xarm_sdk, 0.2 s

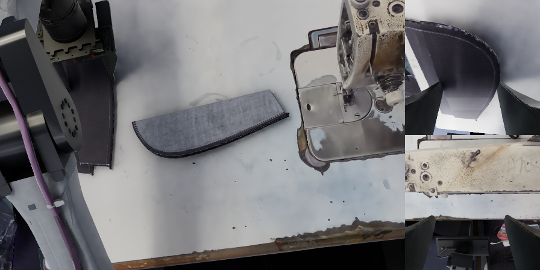R 280 -234 310, 49 0 -87, -1 -100 -1, 87. L 411 258 19, -3 6 -100, 11 -99 -7, 68. Camera 9 2 727, 36 11 -92, -9 -98 -15
right.set_servo_cartesian([279.9, -234.4, 309.9, -179.3, -29.4, -1.1])
right.set_gripper_position(850)
left.set_servo_cartesian([411.0, 257.6, 18.7, -176.2, 1.0, 6.5])
left.set_gripper_position(661)

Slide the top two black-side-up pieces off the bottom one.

right.set_servo_cartesian([280.0, -234.3, 310.2, -179.3, -29.5, -1.0])
left.set_servo_cartesian([405.8, 257.2, 15.8, -175.4, 1.8, 6.5])
left.set_gripper_position(808)
